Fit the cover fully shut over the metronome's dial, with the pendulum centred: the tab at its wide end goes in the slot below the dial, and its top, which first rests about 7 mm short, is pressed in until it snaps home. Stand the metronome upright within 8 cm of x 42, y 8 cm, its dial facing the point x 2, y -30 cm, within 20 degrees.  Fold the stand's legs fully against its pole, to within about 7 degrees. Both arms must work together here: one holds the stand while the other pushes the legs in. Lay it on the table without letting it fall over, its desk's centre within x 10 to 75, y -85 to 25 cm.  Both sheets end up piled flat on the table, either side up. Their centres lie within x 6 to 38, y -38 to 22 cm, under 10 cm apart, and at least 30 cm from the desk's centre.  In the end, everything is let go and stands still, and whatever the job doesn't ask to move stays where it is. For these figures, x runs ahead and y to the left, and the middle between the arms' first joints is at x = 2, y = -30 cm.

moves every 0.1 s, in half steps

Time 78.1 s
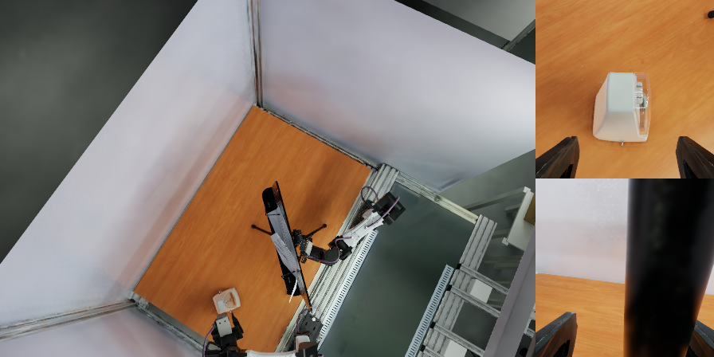C576 R514863278406500533533498594060 L453878206478573565593497536061

R500494504
R500494504
R500492504
R500492504
R524492496498492502500 L525512511504510496500
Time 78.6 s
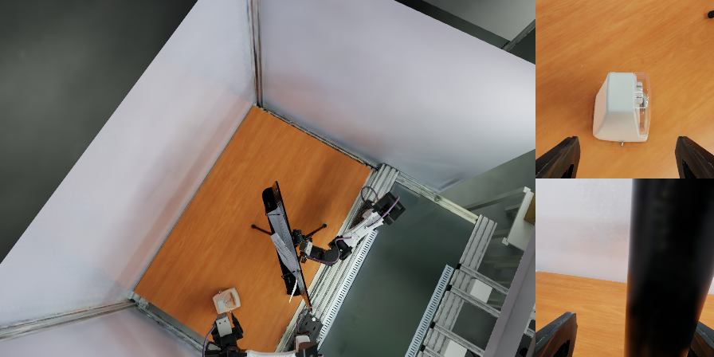C576 R514863278406501533533497594060 L453878206478573565593497536061

R545492485498482502500 L551524525509518491500
R564494479498474502500 L572532535513526489500
R568498475498468500500 L585526543517530488500
R562508475500466496500 L590514551519534490500
R554516480501466494500 L590508551521536492500
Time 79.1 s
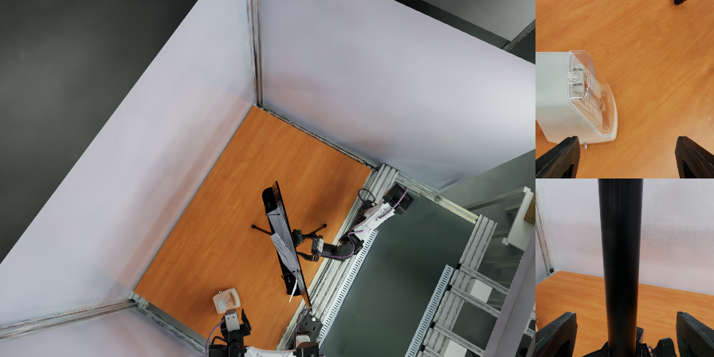C576 R525860277402499521521500598060 L464888211494572569596486524061

R547524489503464488500 L592508551521536492500
R542530496503462486500 L594512549523536490500
R536534500504460481500 L594510549523534490500
R533542507504460479500 L594510549523534490500
R529548509506460477500 L592510549523532490500
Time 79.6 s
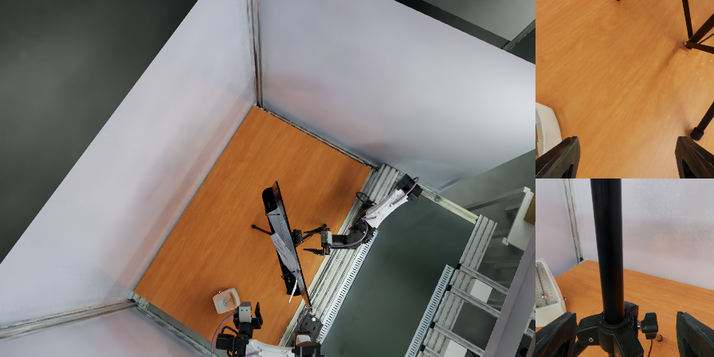C576 R533860280400504501501502600060 L480895219515565574597476502061

R529554507505460475500 L589508547523532490500
R530562503507458473500 L589508545525530487500
R532568501507456473500 L587510545525530487500
R532572501507456473500 L587510543525530485500
R534580498507456471500 L585512545523530486500
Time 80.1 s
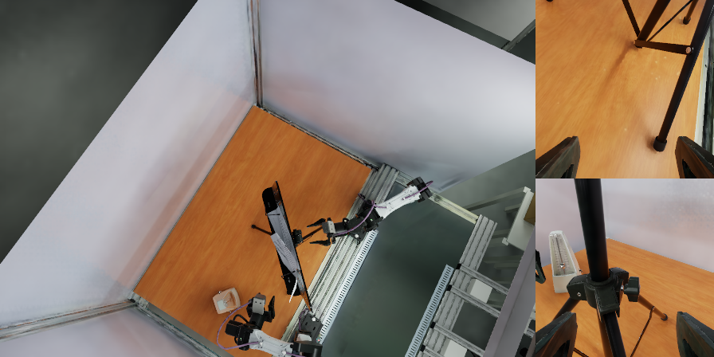C576 R539865287402514483483502599060 L497901226535557574593468481061

R534582496507454471500 L581516546525528485500
R536586494509454473500 L577518544523526486500
R538592496509452473500 L575520544525526485500
R540594494509450475500 L573520545525526485500
R540592494510450477500 L571520545525526485500
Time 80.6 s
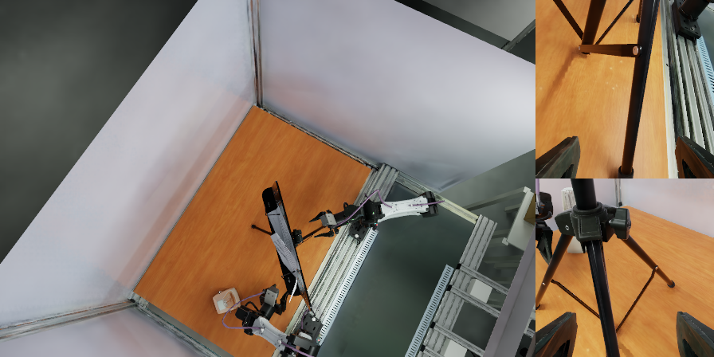C576 R544878294410529469468503595060 L513908233555546569583461460061

R541594492508446477500 L546508533519516490500
R545594491506444477500 L521496524517506494500
R539580488504448481500 L499486514514498497500
R539580486498446480500 L499486510512498497500
R539570484494444485500 L501486506510498495500
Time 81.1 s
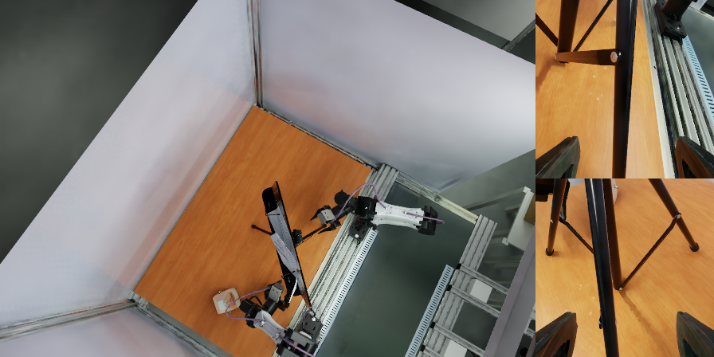C576 R549894298423543452450507586060 L517909236560542568579462453061

R533556487493452489500 L503486506508498495500
R529540487489452491500 L503488506506498495500
R524518483486452499500 L502492504
R517504490486458503500 L502494500
R515504490480460500500
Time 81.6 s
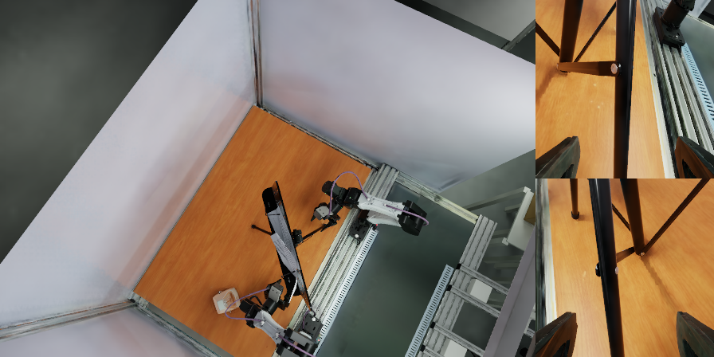C576 R552905300442550436436520574060 L517908237560539570579463452061

R519502486478460500500
R515494488476462500500
R515496488474466501500
R517494488472468499500
R515494488470470499500
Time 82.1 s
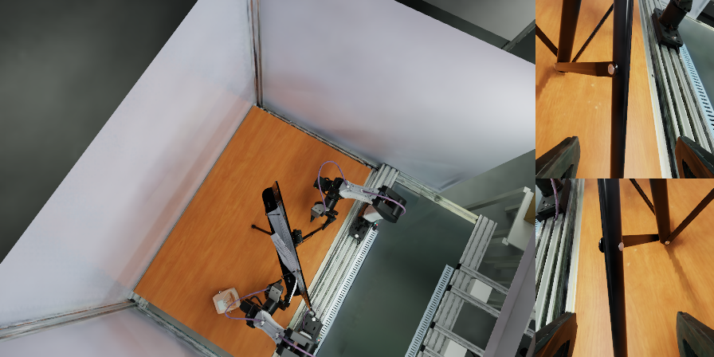C576 R553909301459546421424531557060 L518908237561538570579461452061

R513488489474476501500
R511482487480486504500
R511476487485494506500
R505476489486498503500
R501478492486500503500
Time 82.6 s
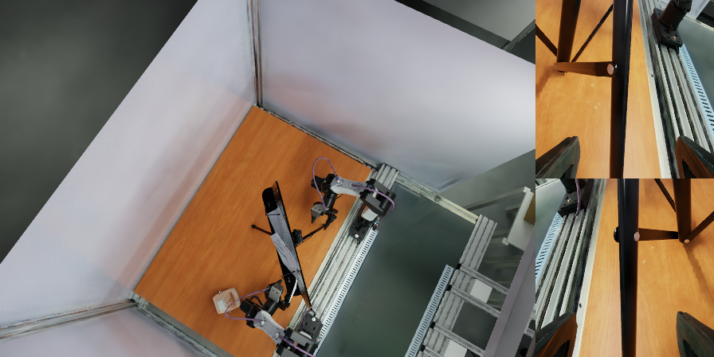C576 R555909300467542416419534548060 L518908237561538570579461452061

R497480494486502501500
R497484494488502501500
R498490496492502499500
R500496498
hold
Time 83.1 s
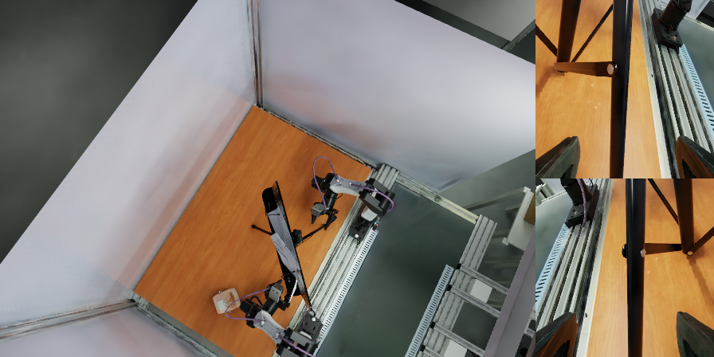C576 R554907299466537414419535547060 L518908237561538570579461452061

hold
hold
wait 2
R501530494 L504522502502500502500
R503554488500500502500 L510540503504500504500
R505554487 L510542503
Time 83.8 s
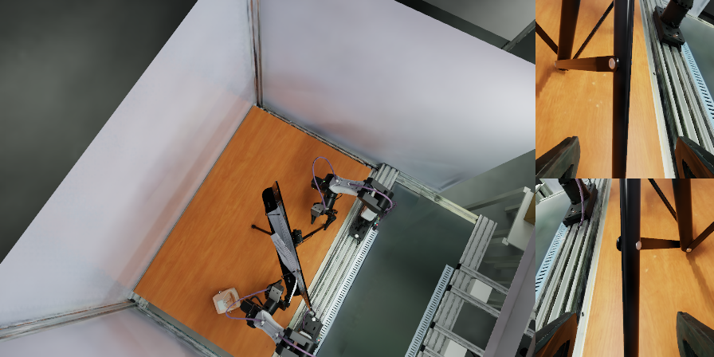C576 R555910299466537414420536547060 L518910237560538570579463452061

R508558483 L513550505504500502500
R502552484 L509548509506500503500
R504548481 L511544509506500503500
R506544481 L513538509506498501500
R504536483 L509530509506498501500
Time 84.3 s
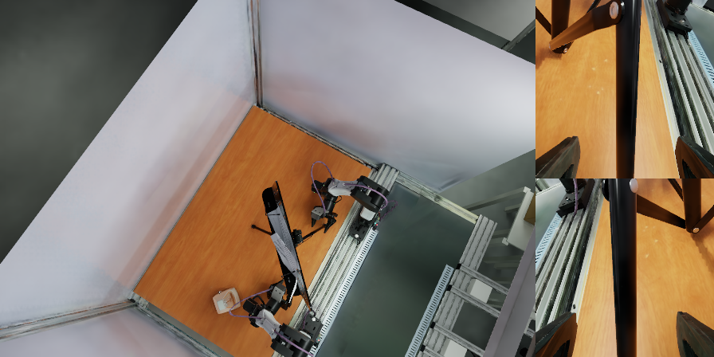C576 R556918297466537414419536547060 L520918236560539570580465451061

R505532485 L509526509506498499500
R505528485 L509520509506498497500
R505520487 L509516507506498497500
R505512489 L511514507506498495500
R505508491 L513516507506498495500
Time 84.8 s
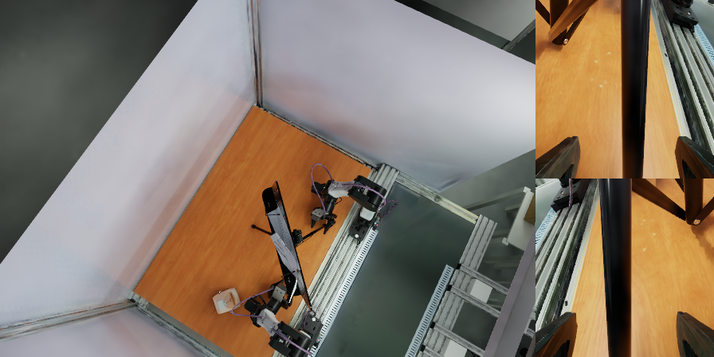C576 R556922296465537414419534548060 L521922237559540570581467451061

R505506489 L515516507504498496500
R507506489 L513512507504498496500
R507506489 L507506507504498496500
R507504491 L505502506506498495500
R504502496 L507500505503500494500
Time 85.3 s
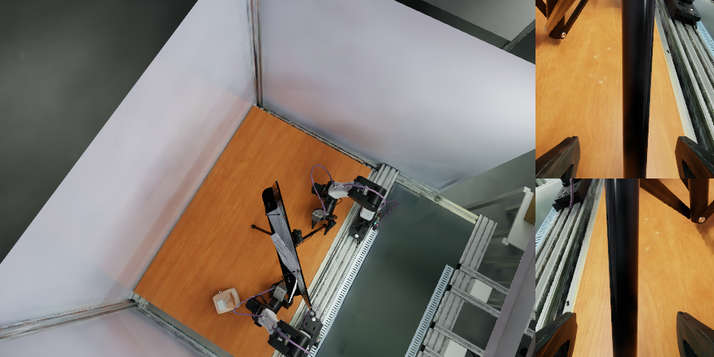C576 R556922295465537414419535547060 L522924237559540571581467452061

L506498503503500494500
L506496503503500494500
L504496504504500496500
L504496504
L504498502
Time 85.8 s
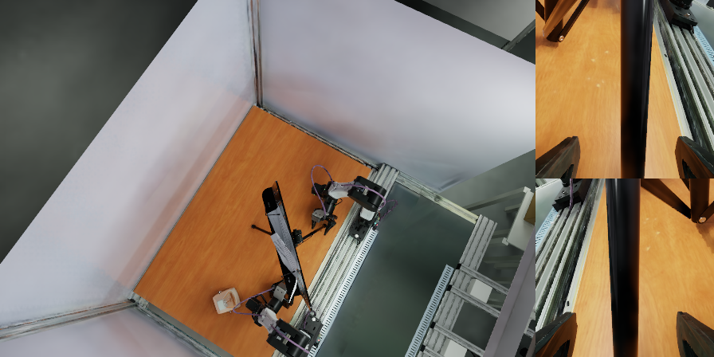C576 R556922295465537414419535547060 L522924237559537571580466451061

hold
hold
hold
hold
hold
R500500500498500500460 L500500500500500500460
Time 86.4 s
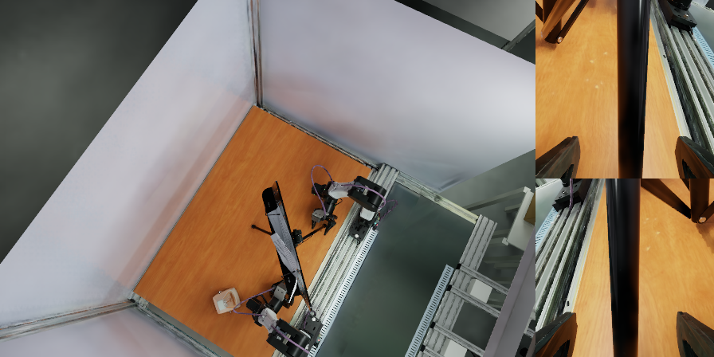C576 R556922295465537414419535547053 L523924237560537571580466451053

R500500500498500500460 L500500500500500500460
R500500500498500500460 L500500500500500500460
R500498500500500502479 L500500500500500500479
R500498500500500502487 L498500500500500500487
R500498500500500500489 L498502500500500502489
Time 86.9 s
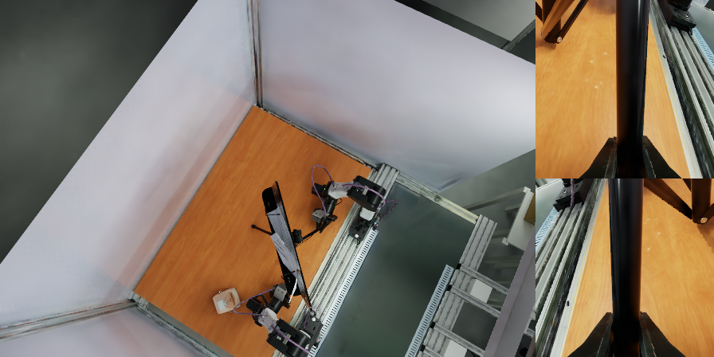C576 R556923295465536413419534547012 L523924237560537571580465451012

R500498500500500500489 L498500500500500502489
R500498500500500500489 L498502500500500502489
R496480498498500502490 L498484504502500502490
R494464497496500502490 L499466506506500499490
R483448492489500511490 L500450518516500498490
R472434487482502520490 L499436528528500497490
R462428486477502529490 L496430539538500496490
R454418481472502537490 L497420547548500495490
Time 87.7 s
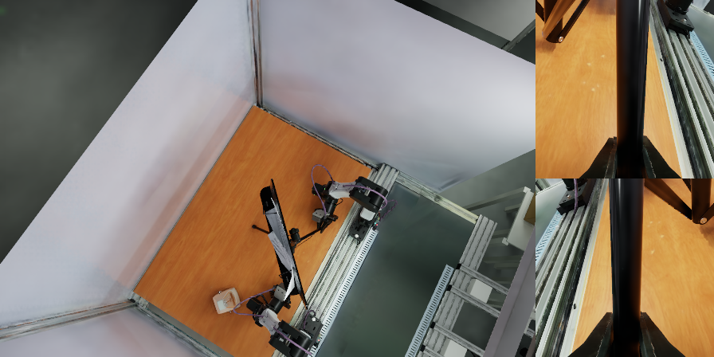C576 R557921294466536413419536547012 L523922237560537571580463452012

R436414483468500544490 L488416562552504495490
R420410482465498548490 L482412574558506494490
R414414481465496550490 L478414583560510496490
R413420477465494550490 L480420582558512496490
R423426472467494548490 L488424578556514498490
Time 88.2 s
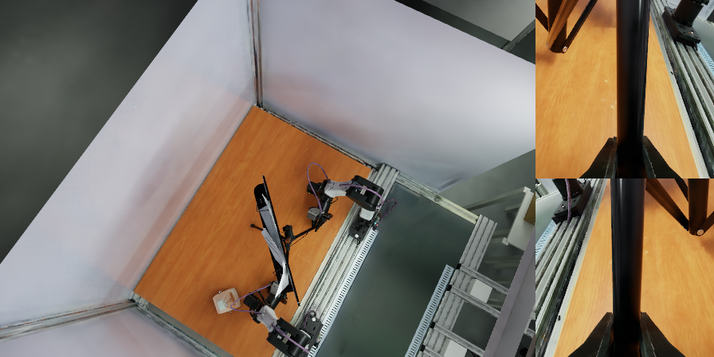C576 R550919296465532412418534546012 L519921243559532574580465451012

R426428469469492547490 L492428573554514500490
R428432469473490549490 L494430573553516505490
R428434469475488549490 L494434573551518505490
R430438469477488549490 L496436573551520507490
R432440467479486548490 L498440573549520509490
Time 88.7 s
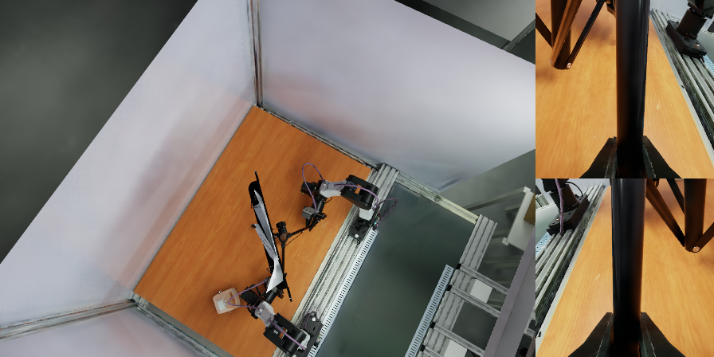C576 R543918296463527411416531544012 L515920249559527576580468449012

R434442463481486546490 L501442570547520509490
R436444460481484546490 L503444572545522511490
R433446459483482546490 L504446574544522514490
R434450461485482546490 L504450574542522514490
R435452458486480544490 L506452574540522516490
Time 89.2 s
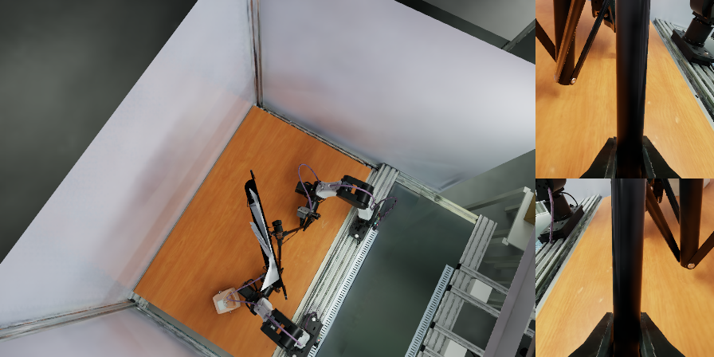C576 R536918296461522410414527544012 L512920255559522578580472447012

R437454456488480541490 L506454576540522516490
R435456456490480541490 L506456578538522516490
R435460455492480539490 L506456580536522516490
R447458453492480537490 L515454569532522515490
R459458454493480533490 L520452558530522513490
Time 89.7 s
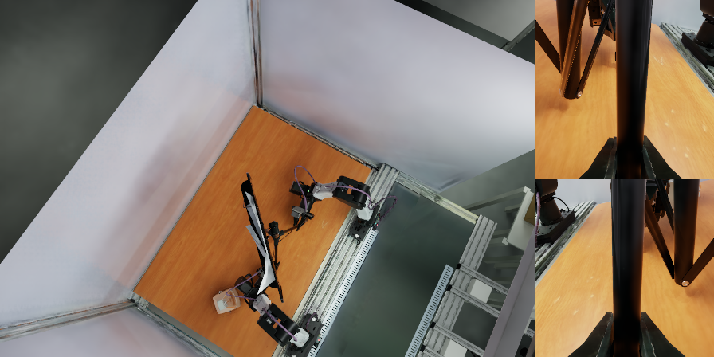C576 R528918297460518410413522544012 L508921261558519579581478446012

R474470464493484525490 L518462540523518510490
R481480474494488521490 L513470529519514508490
R484488482494490517490 L510478523517512506490
R486488481496490517490 L510478523517512504490
R488492485495494515490 L508482517514510503490
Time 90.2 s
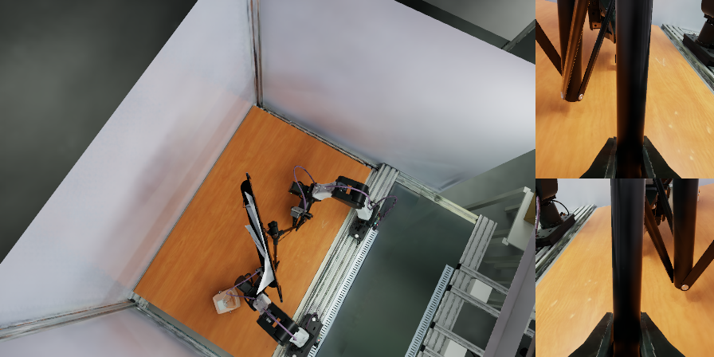C576 R528918296460517410412521543012 L507921262558519579581479446012

R489496491497496512490 L506486515512508503490
R489500495497496510490 L501490512510506501490
R492504497499498506490 L499494508508504501490
R492508501 L497498506506502501490
R492510505500502502490 L492502503504500500490
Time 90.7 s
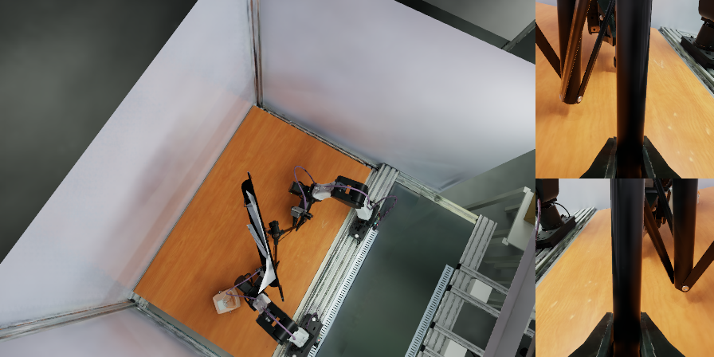C576 R528918296460515410412521543012 L507921262559517579581479445012

R493512507 L492502503
R492510505 L492502503
R492510505 L492502503
R492510503 L492502503
R492510505 L492502503
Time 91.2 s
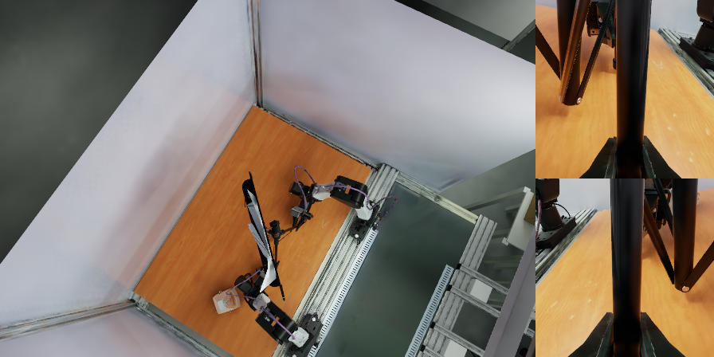C576 R528918296459514410412521543012 L507921262559516579580479444012

R492510505 L492502503
R492510505 L494502503
R492510505 L494502503
R492508503 L494502503
R492508505 L494502503
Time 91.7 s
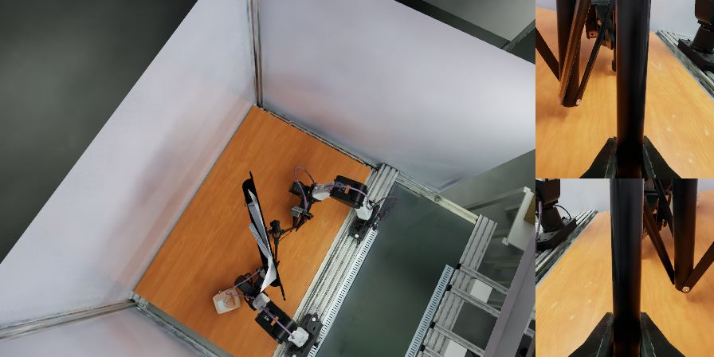C576 R528919296459513410412521542012 L508921262560514579580479443012

R492508505 L496502502
R492508505 L496502502
R492508503 L496502502
R492508503 L496502502
R492508505 L496502502
R492508505 L496502502
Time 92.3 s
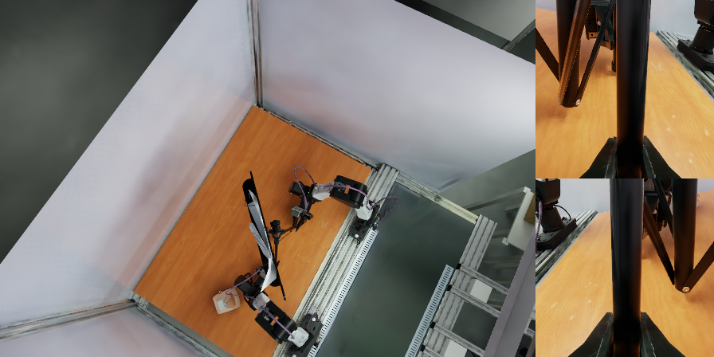C576 R528919296459513409412521542012 L508921262560514579580479443012

R492508505 L496502502
R492508505 L496502502
R492508505 L496502502
R494508505
R494508505
R494508505
R494506503
R494506503504500500529 L498500502500500502529
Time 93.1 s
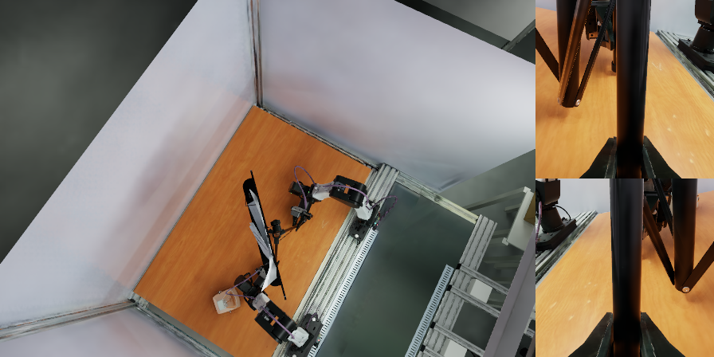C576 R527919297459512410412521542013 L507921263560515579580479444014

R494506503504500500529 L498500502500500502529
R494506505504502500525 L500500500500500500524
R498496502 L507496493
R500490500 L511496493501502494500
R504490498 L511496493501504494500
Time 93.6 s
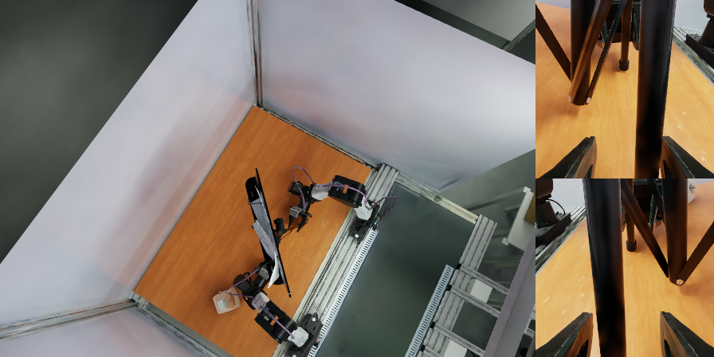C576 R526921297459515410413522544040 L506922264558518580581481445040

R504490498 L513496493501504494500
R506496497506496499500 L513502491494506499500
R510502499512492495500 L511508489488510501500
R512508499517490492500 L509512491483512506500
R512514501521490490500 L505516493479512510500
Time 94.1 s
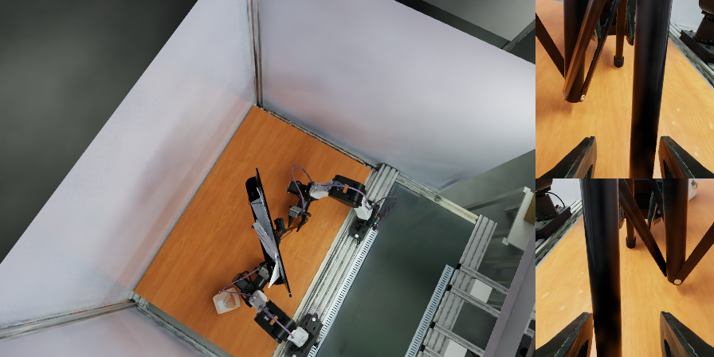C576 R526921298461520410412520543040 L506922263561521577579479443040

R518518498517492488500 L511522489479508508500
R522522496516492484500 L512526485475508509500
R518520496517490486500 L513526487475510509500
R512516499515492488500 L507520493479510510500
R508510497509492493500 L506514495485508508500
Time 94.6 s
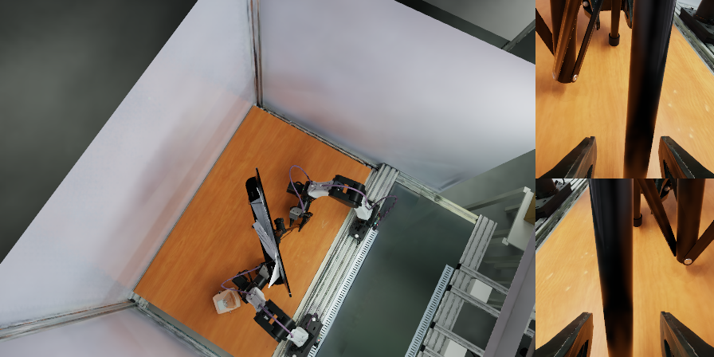C576 R528924298466531411412522542040 L507925261563531571578476442040

R508508497505496493500 L506512495490506505500
R506504497504496496500 L504508498494504505500
R504504498 L500506502496502504500
R504502496 L498502504496502504500
hold
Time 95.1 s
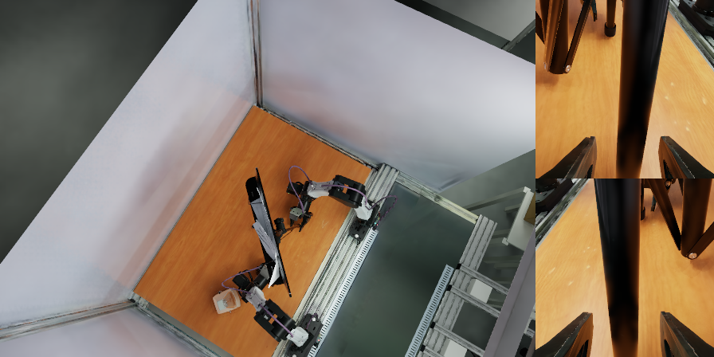C576 R529924298468533412412522541040 L508926261563535569577475442040

hold
hold
hold
hold
hold
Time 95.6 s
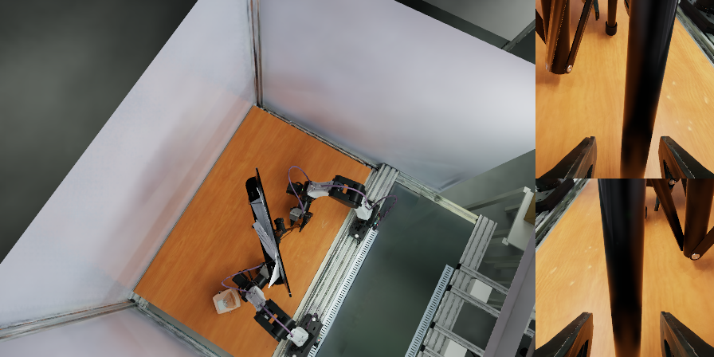C576 R529924297468534411411523540040 L507927261563536569577475442040

R501500506498500500461 L504498496502500500461
R503498512498500500461 L505496491502500500461
R503498510498500500478 L505496491500500500479
R505500506498502496490 L503498492498498496489
R502482504496502498489 L505480493498498496489
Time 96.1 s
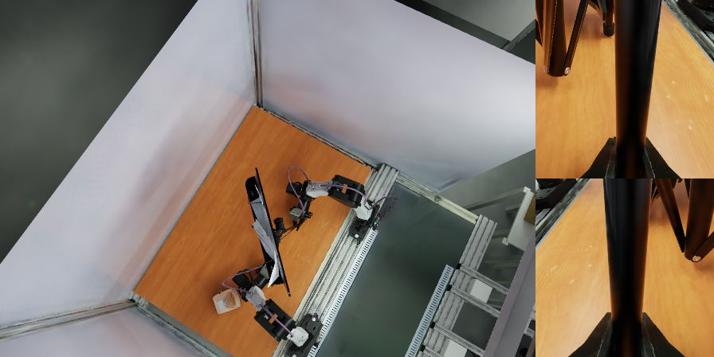C576 R529924297469534411410521539012 L508926261564535569577478440012

R500466500494502501489 L506464497502500496489
R493452489491498507490 L513452509510502495490
R484442480486496516490 L518440520520506496490
R477432472482494524490 L521432532528510495490
R472424465479492532490 L526422539536512496490
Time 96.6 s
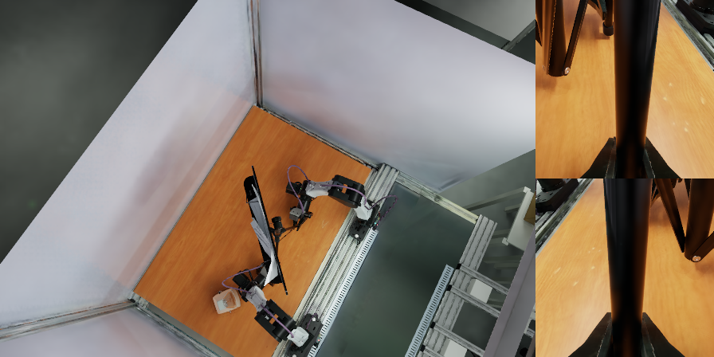C576 R529923297470534411410522538012 L508926261564535568577476440012

R456420462476490537490 L522418556542514496490
R440418460474488541490 L519416570546516497490
R427420459474488543490 L512418581548518497490
R423426458472486543490 L511422585548520497490
R431434451472486541490 L517430583546520495490
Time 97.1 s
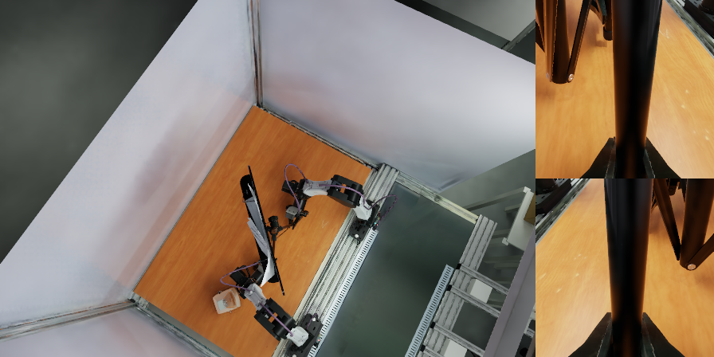C576 R523921299469533411410518539012 L504924266563535569577481440012

R436438446472484539490 L524434578546522493490
R442438442472482539490 L532432575546522493490
R438436442472482541490 L530428579548522493490
R435434440474482543490 L531426581548522495490
R439436438474482543490 L533426581548524493490
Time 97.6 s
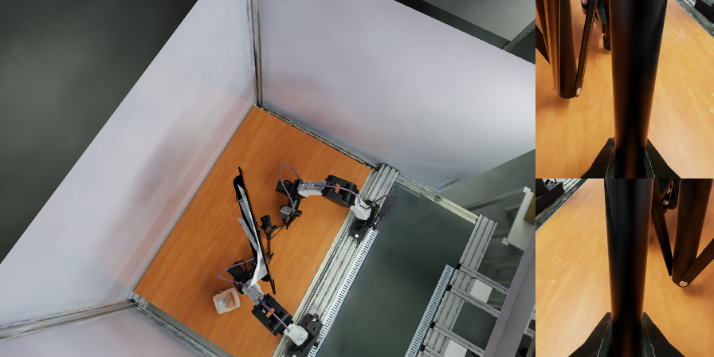C576 R516922299468530410409516538012 L501926272562535570578483439012

R439438440474480541490 L535426583548524493490
R437442438476480541490 L535430583548524495490
R439444438478480540490 L537432583546524495490
R443446436480480540490 L539434582544526495490
R443450436482480538490 L541438584544526497490
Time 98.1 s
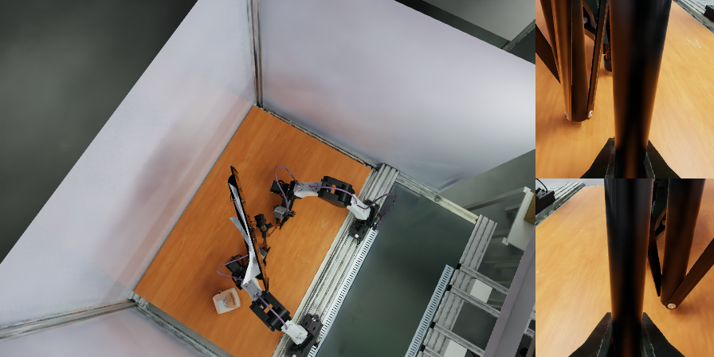C576 R508922299466526410408512538012 L497926279562530573578487439012

R443452436484478538490 L541440584542526498490
R445456433486478538490 L543442582540526500490
R445458431488478535490 L545446584538526502490
R445462431488480535490 L547448586536524502490
R444464429490480535490 L547450586535524504490
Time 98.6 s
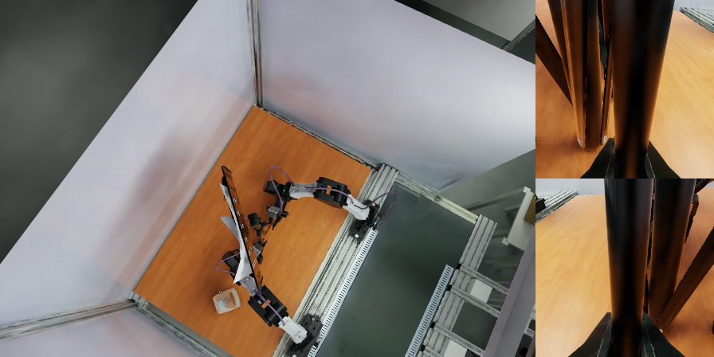C576 R500922299464521409408509538012 L493926287561524575579491439012

R444466429492482535490 L547452588533522505490
R442468428493482533490 L549454587531522505490
R457468430495482531490 L556456575529522505490
R500500500500500500490 L500500500500500500490
R500500500500500500490 L500500500500500500490
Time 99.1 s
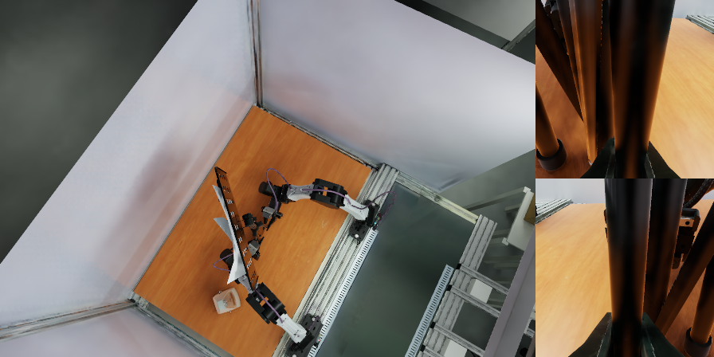C576 R494922297463516408408506538012 L490925290560520577579494439012

R505500493 L505502493
R501500492 L506500495
R501500494 L506500495
R501500494 L506500495
R501500494 L506500495
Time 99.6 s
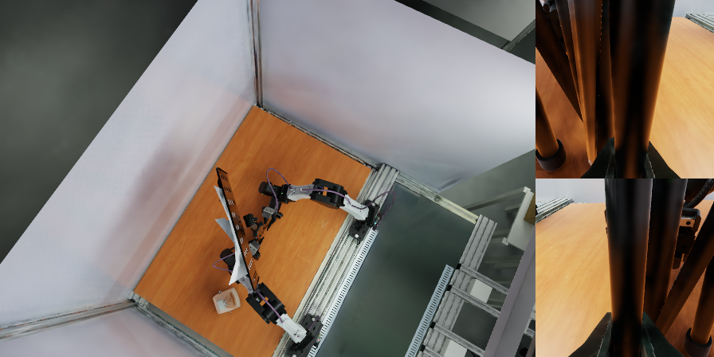C576 R494922297464517408408506538012 L490925290561520577579495439012

R501500494 L506500495
R501500494 L506500495
R501500494 L506500495
R501500494 L506500495
R501500494 L506500497
R502500496 L504500498
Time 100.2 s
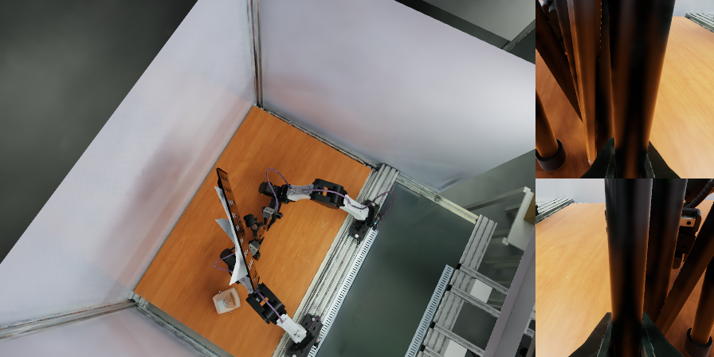C576 R494922297464516408407506537012 L490925290561521577579495439012

R502500496 L504500498
R502500496500500500514 L504500498
R502500496500500500513
R500500498500500500511
R501500508
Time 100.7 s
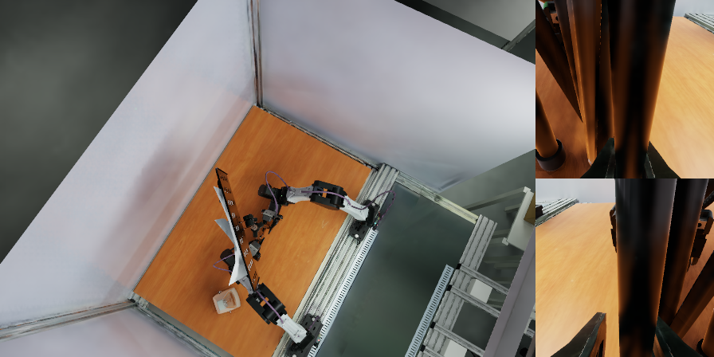C576 R494922294466517407407507535023 L490925289561521577579494439012

R498500518
R497498514
R508488537500510502500 L502500502498500502490
R516476561500516500500 L502500504497500506490
R524450572500522502500 L502498504495500509490
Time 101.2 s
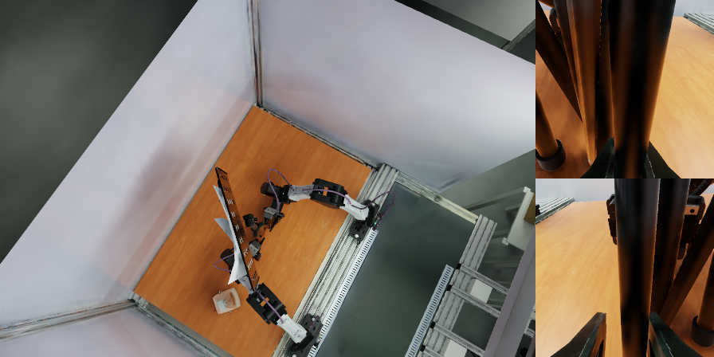C576 R497924299462517409409510540023 L491925289561521576579493439012

R519416570501526506500 L500498504495500511490
R513388545501524510500 L497498506495498513490
R504378524501522512500 L493498509497498514490
R499382512499522510500 L493498509497498514490
R499386508499522508500 L491498509497498514490
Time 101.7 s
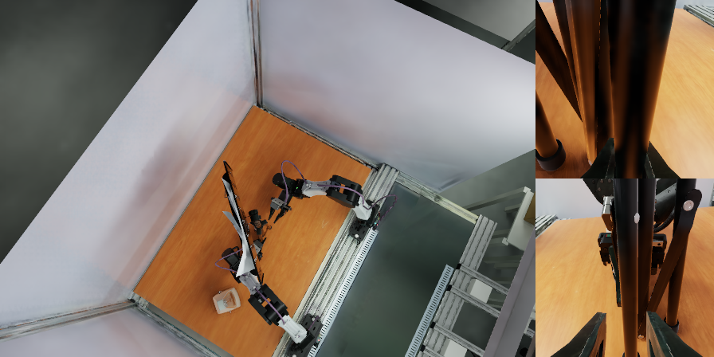C576 R501907306449516415415509553023 L492925289561526575579494439012

R497386508497524508500 L493498509497500512490
R497384508497524508500 L491496509497500512490
R495412509499518508500 L491496507499500510490
R494412505499518508500 L491496507499498508490
R494414501497520508500 L491498507501498508490
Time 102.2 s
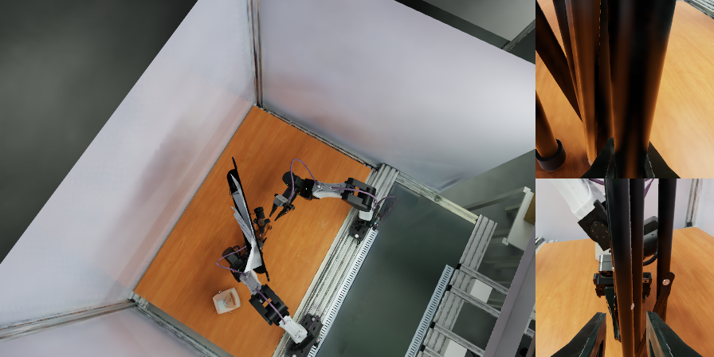C576 R502891307439512422422507562023 L493925289560529574579495438012

R498404496497522506500 L491496507501498506490
R496416498497518508500 L491498507501498506490
R495408494499518510500 L491496507503498506490
R495412492497520510500 L491498507
R497404492497522508500 L490498505
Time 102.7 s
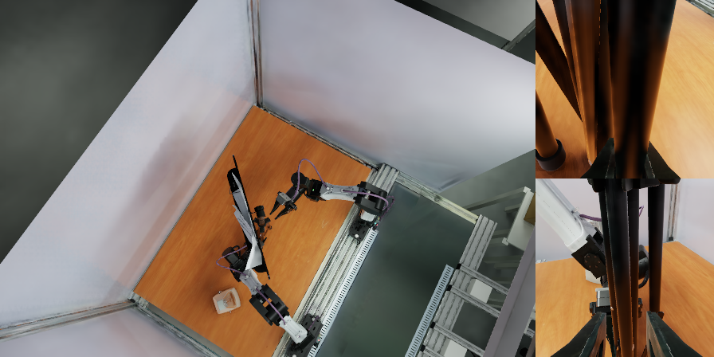C576 R502876306431509429429506570023 L493925289560530574579495438012

R497420494499518510500 L490498505
R497416494499520510500 L490498505
R494416497497524510500 L492498505
R493408495497526510500 L492498505
R495416494499522510500 L492498505
